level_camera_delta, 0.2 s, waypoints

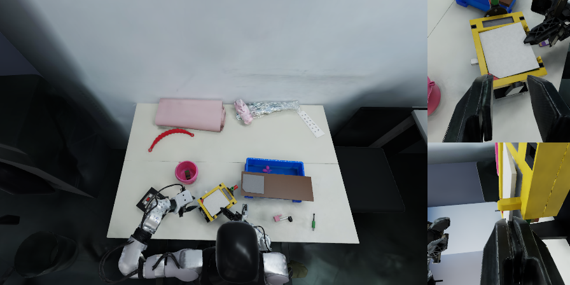R 29 1037 200, -78 8 62, 4 100 -7, 3. L -93 935 209, 72 64 26, 35 -1 -94, 32. Camera 1146, -1 88 47, 100 1 0

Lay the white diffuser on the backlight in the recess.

R500500500500500500497 L500500500500500500504
